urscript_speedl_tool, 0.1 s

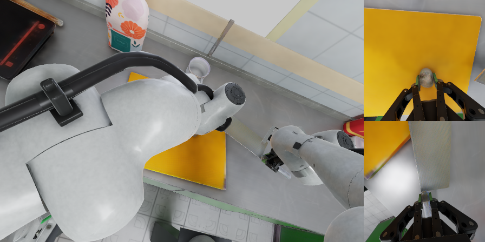R 586 779 131, 0 100 1, 56 0 83, 24. L 285 816 255, 0 100 0, 100 0 -6, 42. Camera 848, 26 91 31, 96 -27 0

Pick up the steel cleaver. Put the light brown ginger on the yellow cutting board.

speedl(in_tool([0.000, 0.000, 0.000, 0.00, 0.00, 0.00]), a=5) # right
rq_move(255) # right
speedl(in_tool([0.000, 0.000, 0.000, 0.00, 0.00, 0.00]), a=5) # left
rq_move(85) # left
